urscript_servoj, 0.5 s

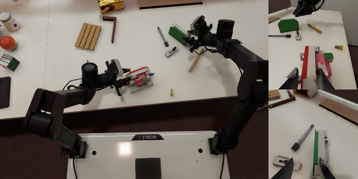R joints -3 114 74 -1 -43 -32, 510 -211 102, 57 66 -50, 75 -66 -1, 38. L joints -16 94 30 41 51 20, 313 72 102, 33 -91 -25, -94 -35 1, 34. Camera -36 55 902, 33 0 -95, -3 -100 -1
servoj([-0.0473, 1.9967, 1.2962, -0.0134, -0.7582, -0.5515]) # right
rq_move(145) # right
servoj([-0.2839, 1.6343, 0.5212, 0.7162, 0.8852, 0.3555]) # left
rq_move(156) # left

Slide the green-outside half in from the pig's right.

servoj([-0.0322, 2.0534, 1.3612, 0.0253, -0.6945, -0.4990]) # right
rq_move(141) # right
rq_move(152) # left
